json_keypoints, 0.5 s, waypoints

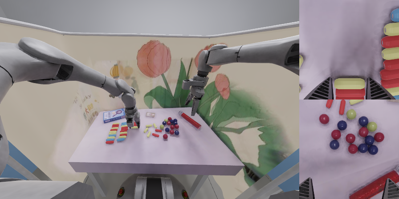R 431 -245 205, 0 8 -100, 100 0 0, 119. L 425 159 22, 24 1 -97, -4 100 0, 57. Base. Camera -122 25 579, 88 2 -48, 3 -100 1
{"right": {"points": [430.6, -255.0, 324.6, 361.1, -244.8, 204.9, 500.2, -245.0, 205.0]}, "left": {"points": [396.2, 158.0, 138.4, 423.9, 197.7, 22.0, 427.0, 120.5, 22.1]}, "base": [0.0, 0.0, 0.000]}

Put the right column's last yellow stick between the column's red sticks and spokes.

{"right": {"points": [430.7, -254.8, 324.5, 361.4, -244.7, 204.8, 500.4, -244.8, 205.0]}, "left": {"points": [398.4, 159.0, 138.0, 426.5, 190.8, 21.7, 429.0, 130.3, 21.5]}, "base": [-0.2, 0.2, 0.000]}
